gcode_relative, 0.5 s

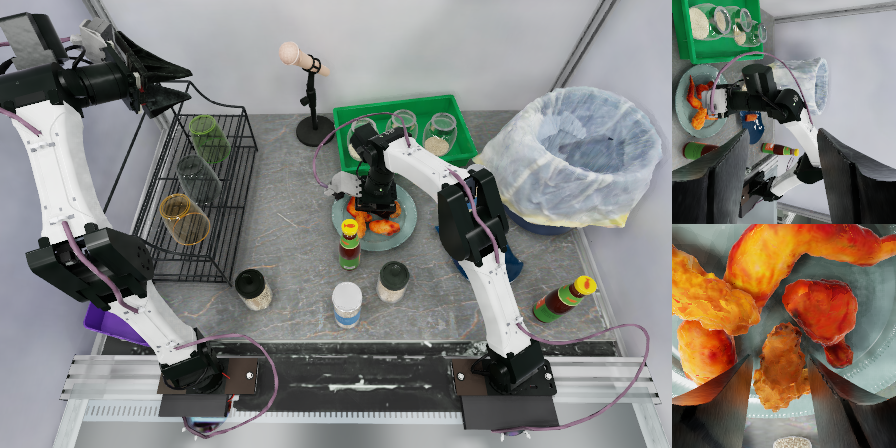R 408 -82 26, 0 13 -99, 100 1 0, 41. L 422 301 419, 67 -68 -30, 1 -39 92, 48. Camera -115 15 860, 50 3 -87, 1 -100 -3

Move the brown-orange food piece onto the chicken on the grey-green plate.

T1 G91 G1 X-9.8 Y-20.4 Z54.9 A0.1 B-0.3 C-0.1 S40.5
T2 G91 G1 X0.0 Y0.0 Z0.0 A0.0 B0.0 C0.0 S48.2
